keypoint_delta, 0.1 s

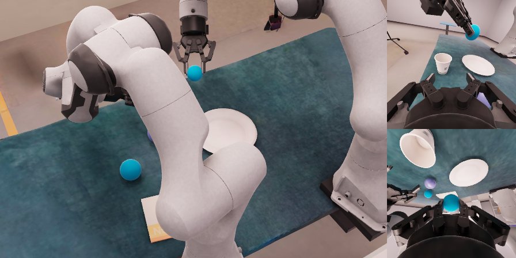R 5 932 1126, 2 62 -79, 100 -5 -1, 37. L -144 1029 1119, 84 44 31, 41 -16 -90, 85. Camera 1118, 0 73 68, 100 0 0

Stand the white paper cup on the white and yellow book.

R500500500537498500463502501 L507509520499505494500493506
